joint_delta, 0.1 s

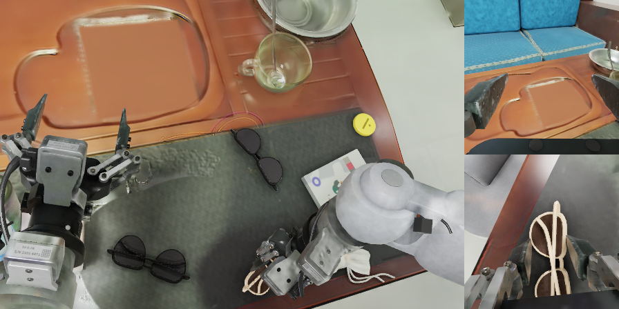R joints -35 46 -38 108 -32 -13 -73, 226 -91 26, -17 17 -97, 72 70 0, 42. L joints 100 -72 -31 -129 -14 11 2, 417 196 276, 95 -20 -25, -20 -98 3, 88. Camera 154 207 857, 31 -29 -91, -10 -96 27

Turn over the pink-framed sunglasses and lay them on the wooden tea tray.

R515459557536596525489458 L498541476515457474570500
